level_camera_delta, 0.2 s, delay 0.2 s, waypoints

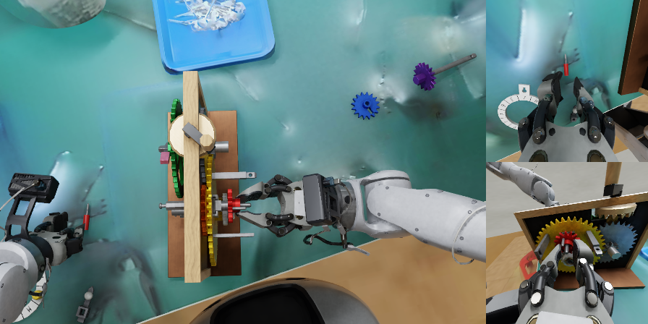R -3 776 72, -99 -15 -2, -4 11 99, 21. L -299 887 40, 16 92 36, 99 -14 -9, 19. Camera 946, 0 98 18, 100 0 0

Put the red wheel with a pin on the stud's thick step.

R488500500501500501479 L500501499500500500501
